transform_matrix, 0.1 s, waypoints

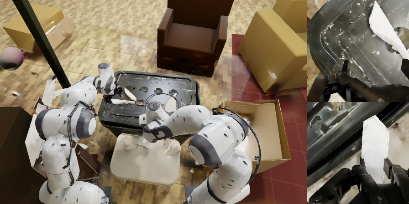R 403 -36 65, 0 0 -100, -72 -70 0, 36. L 644 247 122, 0 0 -100, 72 -70 0, 87. Camera -95 -40 1177, 56 0 -83, -1 -100 -1
right matrix: 0.698 -0.717 0.004 0.403 -0.717 -0.698 0.003 -0.036 0.001 -0.005 -1.000 0.065; gripper: 0.036
left matrix: 0.697 0.717 0.001 0.644 0.717 -0.697 0.002 0.247 0.002 -0.001 -1.000 0.122; gripper: 0.087

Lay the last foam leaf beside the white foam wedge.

right matrix: 0.704 -0.710 -0.002 0.417 -0.710 -0.704 -0.007 -0.023 0.004 0.006 -1.000 0.066; gripper: 0.000
left matrix: 0.714 0.700 -0.003 0.636 0.700 -0.714 0.000 0.255 -0.002 -0.003 -1.000 0.125; gripper: 0.088
